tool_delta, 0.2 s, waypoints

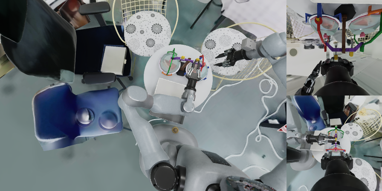R 419 872 304, -40 91 9, 25 1 97, 44. L 325 912 320, 27 1 96, -96 0 27, 19. Camera 1141, 0 99 12, 100 0 0

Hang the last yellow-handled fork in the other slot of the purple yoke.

R500500500500500500501 L506500500500500500481
